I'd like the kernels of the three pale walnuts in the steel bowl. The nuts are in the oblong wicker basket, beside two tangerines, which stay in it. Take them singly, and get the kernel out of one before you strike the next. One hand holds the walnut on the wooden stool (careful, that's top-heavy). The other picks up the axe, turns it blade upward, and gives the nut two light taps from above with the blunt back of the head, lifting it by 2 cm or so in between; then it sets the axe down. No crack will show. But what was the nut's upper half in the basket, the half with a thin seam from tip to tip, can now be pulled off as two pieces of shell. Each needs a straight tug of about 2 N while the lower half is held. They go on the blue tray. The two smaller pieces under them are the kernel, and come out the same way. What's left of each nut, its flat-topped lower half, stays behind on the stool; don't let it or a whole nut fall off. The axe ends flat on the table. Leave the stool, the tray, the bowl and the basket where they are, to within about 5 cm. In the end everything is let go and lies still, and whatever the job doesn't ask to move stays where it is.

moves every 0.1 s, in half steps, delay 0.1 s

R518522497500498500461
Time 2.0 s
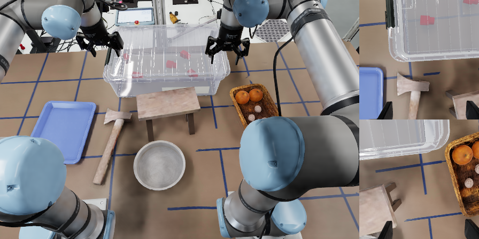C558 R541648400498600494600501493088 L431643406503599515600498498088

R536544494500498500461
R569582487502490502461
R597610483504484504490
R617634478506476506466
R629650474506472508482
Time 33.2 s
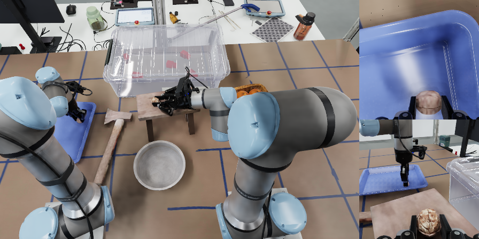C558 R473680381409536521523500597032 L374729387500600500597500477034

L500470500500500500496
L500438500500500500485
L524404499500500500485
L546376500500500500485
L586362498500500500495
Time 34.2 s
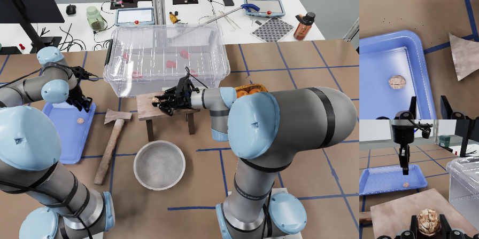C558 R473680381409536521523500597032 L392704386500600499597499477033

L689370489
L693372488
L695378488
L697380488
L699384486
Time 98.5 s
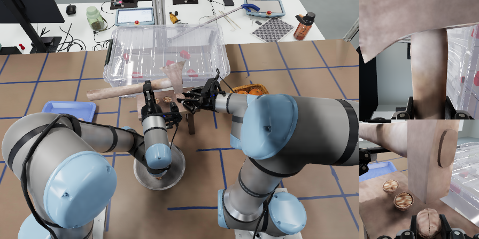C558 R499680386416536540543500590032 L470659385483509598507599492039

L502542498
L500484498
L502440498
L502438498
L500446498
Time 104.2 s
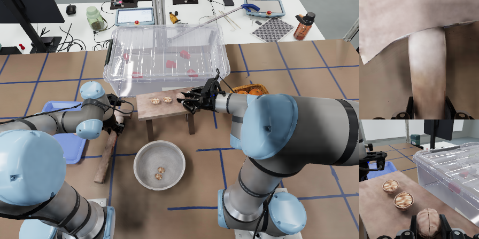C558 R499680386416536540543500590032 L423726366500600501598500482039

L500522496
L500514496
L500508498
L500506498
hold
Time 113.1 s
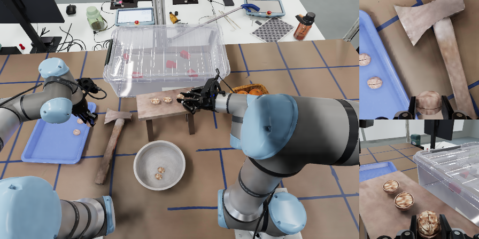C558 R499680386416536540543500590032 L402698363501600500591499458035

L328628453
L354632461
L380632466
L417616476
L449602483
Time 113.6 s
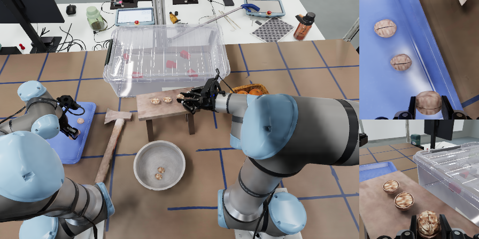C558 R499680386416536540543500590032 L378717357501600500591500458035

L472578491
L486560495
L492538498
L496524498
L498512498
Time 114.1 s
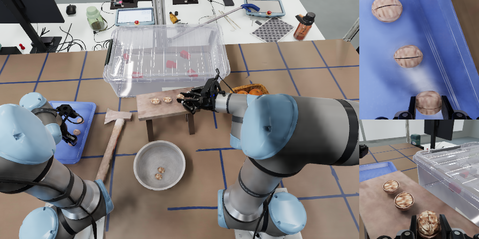C558 R499680386416536540543500590032 L373728356501600500591500458035

L498506500
hold
hold
hold
hold
L498498500500500500514
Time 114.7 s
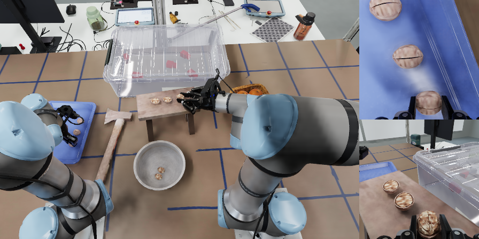C558 R499680386416536540543500590032 L373730355501600500591500458035

L498498500500500500512
L498498500500500500512
L498498500500500500512
L500468500500500500512
L500438500
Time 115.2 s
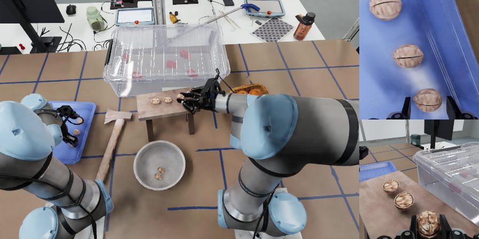C558 R499680386416536540543500590032 L373729355501600500591499458047

L522410505500500502486
L543392512500500502486
L587382522500500500486
L621376530
L650376536500500500495
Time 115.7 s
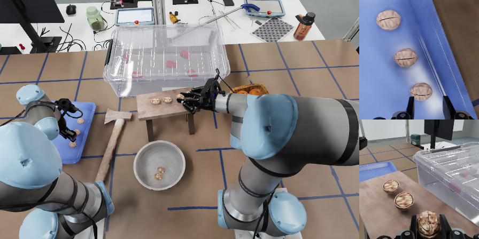C558 R499680386416536540543500590032 L378717357500600500591500458035

L670378541
L684382541
L690386544
L696390544
L698394544
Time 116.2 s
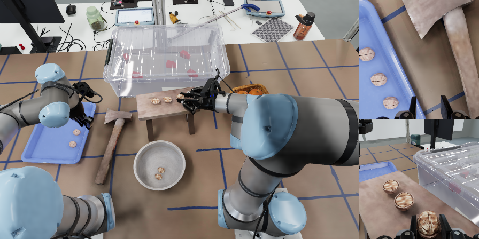C558 R499680386416536540543500590032 L402699363500600500591500458033

L700398544
L702402544
L702406544
L704408544
L706412546
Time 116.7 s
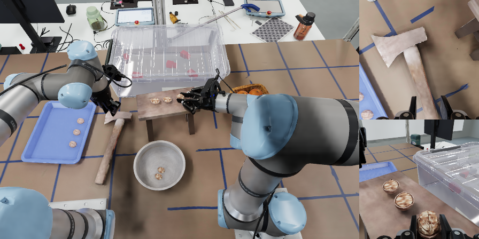C558 R499680386416536540543500590032 L431684370500600500591500458033

L706414546
L708418546
L710422547
L710426545
L712430545
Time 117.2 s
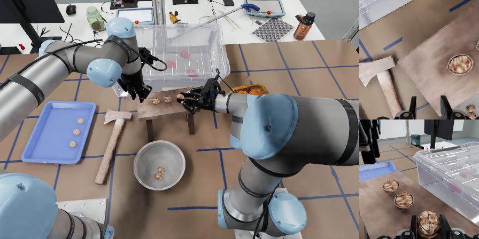C558 R499680386416536540543500590032 L461671378500600500591500458033

L704444542
L696454542
L664486534
L637512527
L595540517
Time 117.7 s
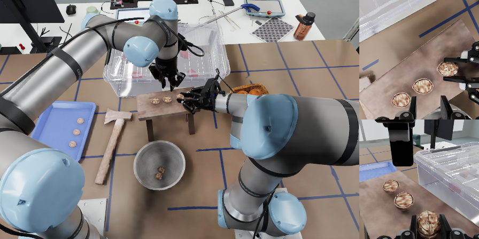C558 R499680386416536540543500590032 L490663385500600500591500458033

L560560509
L536570506
L520576501
L510574499
L506566498
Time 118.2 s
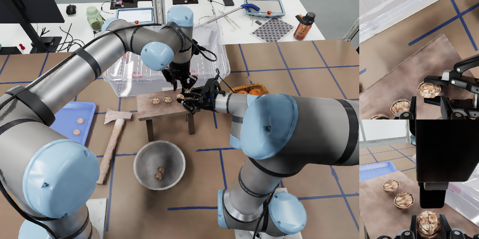C558 R499680386416536540543500590032 L499670387500600500591500458033

L504554498
L504544496
L504532496
L504522496
L504514496
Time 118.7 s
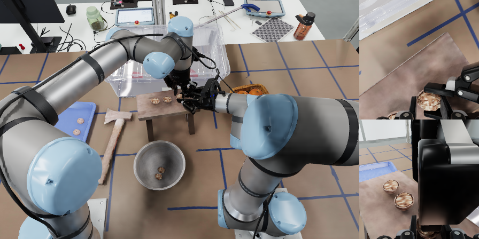C558 R499680386416536540543500590032 L499678387500600500591500458033

L504508496
L502506498
hold
L500500500500500500467
L500498500500500500467
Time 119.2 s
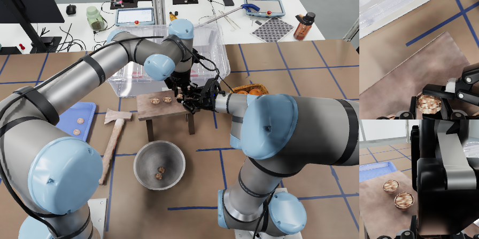C558 R499680386416536540543500590032 L500679387500600500591500458033

L500498500500500500467
hold
L498496500500500500473
L498496500500500500473
L498496500500500500473
L498496500
L498496500
L498496500
L498496500
L498496500
L498490500
L500484500
L500470500
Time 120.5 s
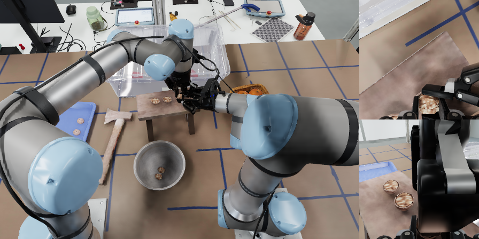C558 R499680386416536540543500590032 L500679387500600500591500458027

L500456500
L500442500
L500430502
L500434502
L500440502
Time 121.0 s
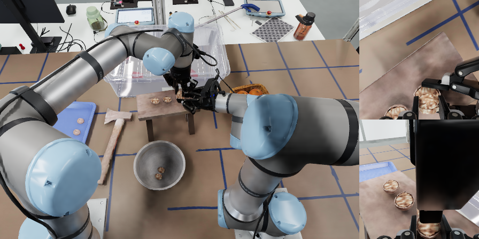C558 R499680386416536540543500590032 L500673386500600499591500458027

L500456502
L500470502
L500482502
L500488502
L500494502
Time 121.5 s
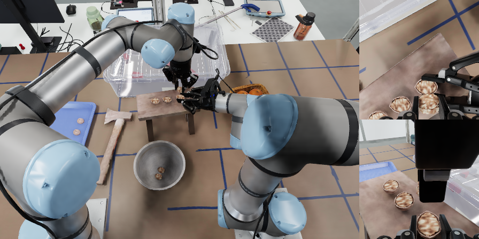C558 R499680386416536540543500590032 L500667386500600499591500458027

hold
hold
hold
hold
R502500500500500500515
R502500500500500500515
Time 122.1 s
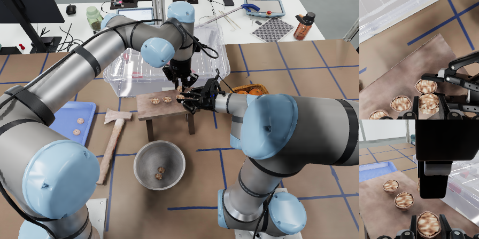C558 R499680386416536540543500590032 L500666387500600500591500458027

R502500500500500500515
R502500500500500500515
R529488487500500500515
R555474475
R578464462498504496540
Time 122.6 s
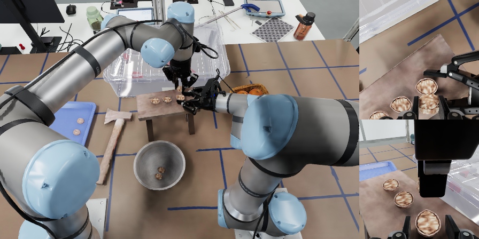C558 R500680386416536540543501590046 L500666387500600500591500458027

R594458455496508492540
R594460455485522475540 L493506474
R590464456478536461540 L485512447
R586466458465548448535 L469536404500496500490
R584468458457558438520 L459560366
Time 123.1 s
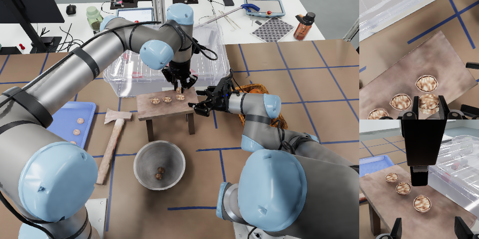C558 R513675380422545544550501587075 L499667384500600500591500458027

R582464462451560437505 L448584337500492500490
R578462462449560439500 L443600321500490500490
R572462464452554450500 L439612313500488500490
R566464467456548456500 L439618311500488500490
R558466471468538468500 L443616323500490500490
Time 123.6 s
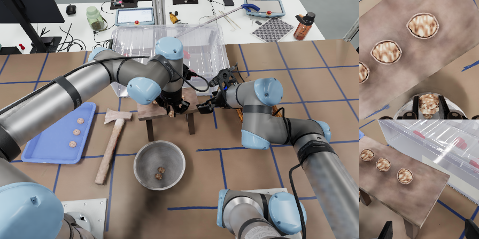C558 R524671375455577546573502568088 L491679361500600500592500462027

R551468475475528477500 L448612337500490500490
R537474482485518485500 L457600364500492500490
R525482487492510492500 L464588386
R514488493496504496500 L474572417
R506492496 L481558439
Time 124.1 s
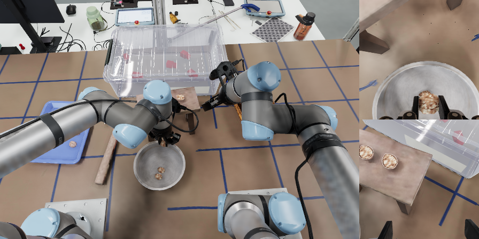C558 R531667371471587540582501557088 L483695338500600500594500466027

R504494500 L490538461
R502494502 L495524478
R502496502 L499512488
R500496502 L500506494
R500496502 L500502496
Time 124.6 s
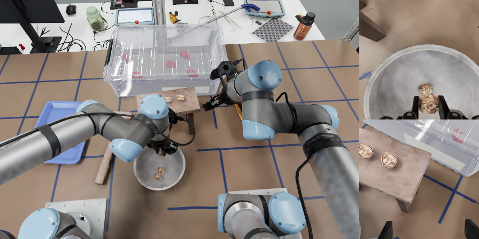C558 R532667371471587540582501557088 L481701333500600500594500467027

R500496502
R500496502
R500496502
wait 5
L500528500
L500554500
L500590500
L500618500
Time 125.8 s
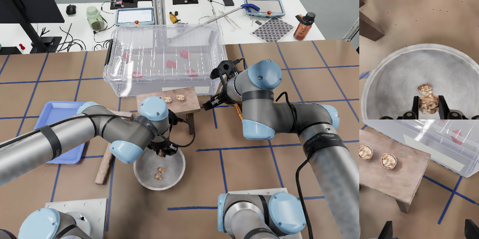C558 R532666371471587540582501557088 L482703332500600500594500467027

L500626500
L500624500
L498606500
L498590500
L498570498
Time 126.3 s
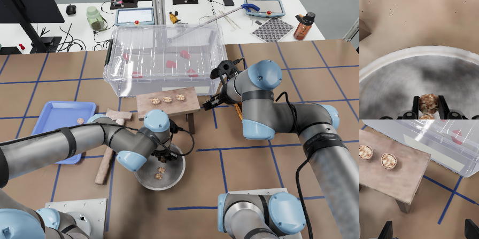C558 R532666371471587540582501557088 L482720332500600500594500467027

L498556500
L498538500500500500515
L498522500500500500515
L498512500500500500515
L498506500500500500515
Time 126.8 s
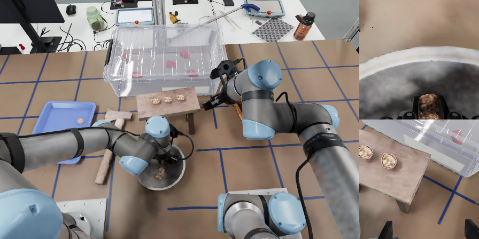C558 R532666371471587540582501557088 L482728332500600500594500467027

L498504500500500500514
hold
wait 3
L500472500
L500440502
L498400502500500500540
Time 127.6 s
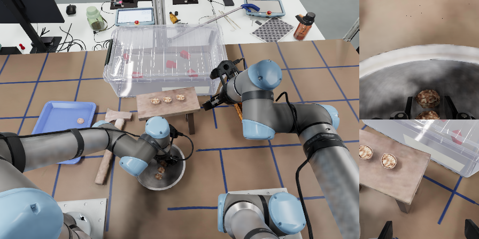C558 R532666371471587540582501557088 L482728332500600500594500467042

L500368506500500500540
L487340523500500500540
L474322541500500500540
L457312562500500500536
L446308577500500500522
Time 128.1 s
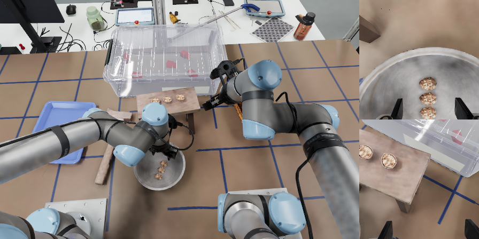C558 R532666371471587540582501557088 L480709334500600500594500466073

L435308591500500500507
L429310599500500500506
L425316604
L423322606
L427338600
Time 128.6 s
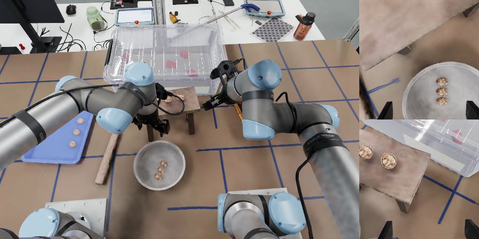C558 R532666371471587540582501557088 L471681348500600499594500466087

L431352593
L440376579
L449398568
L461424552
L470442541
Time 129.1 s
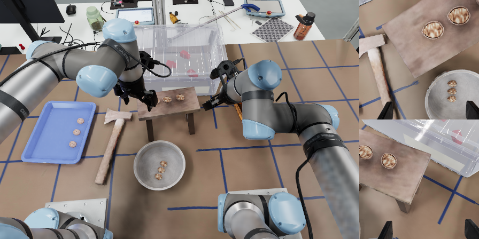C558 R532666371471587540582501557088 L462660361500600499594500466087

L481462527
L487476515
L494486508
L496492504
L498496502
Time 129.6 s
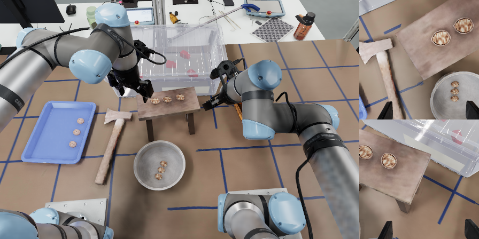C558 R532666371471587540582501557088 L459655365500600499594500466087

L498498502
hold
hold
hold
hold
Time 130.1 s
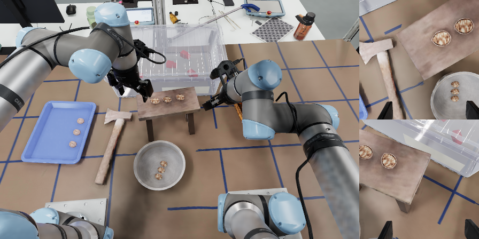C558 R532666371471587540582501557088 L459655365500600499594500466087

hold
hold
hold
hold
hold
